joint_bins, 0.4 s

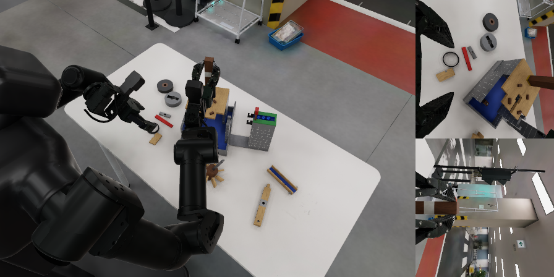R joints -26 -21 42 -96 -27 -1 -12, 612 22 286, 87 48 13, 49 -87 1, 30. L joints -11 32 -20 -128 96 68 73, 396 118 104, 55 -15 -82, -25 -97 0, 95. Camera 17 -490 976, 42 37 -83, 65 -76 -1

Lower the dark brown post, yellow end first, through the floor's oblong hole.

129 129 129 134 130 122 130 0 128 128 128 128 128 128 128 255
